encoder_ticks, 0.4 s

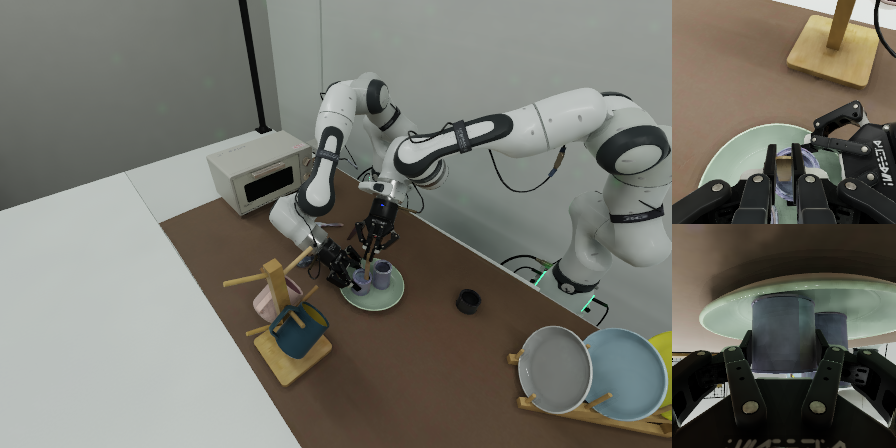R joints 4 38 18 -95 51 115 56, 552 -10 42, -33 76 -56, -92 -39 1, 57. L joints -34 17 -22 -107 63 120 -109, 539 -2 149, 66 28 -70, 38 -93 -2, 14. Camera 993 370 787, -49 -56 -66, -75 66 0
2091,2486,2252,966,2634,3360,2690,57,1656,2239,1792,828,2766,3412,810,14

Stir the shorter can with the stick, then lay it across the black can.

2091,2486,2252,966,2634,3360,2693,17,1637,2307,1796,920,2772,3387,821,0
